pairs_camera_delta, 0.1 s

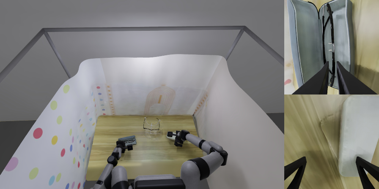R 322 425 1236, -5 63 78, 28 -74 61, 89. L -165 445 1232, 23 -4 97, 9 100 2, 14. Camera 1277, 1 -64 -77

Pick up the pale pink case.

R: position x=+27 y=-25 z=+6 rotation rx=-0.2 ry=-0.1 rz=+0.2 grip=+1 | L: position x=+1 y=+1 z=-15 rotation rx=-0.2 ry=+0.1 rz=-0.9 grip=+7
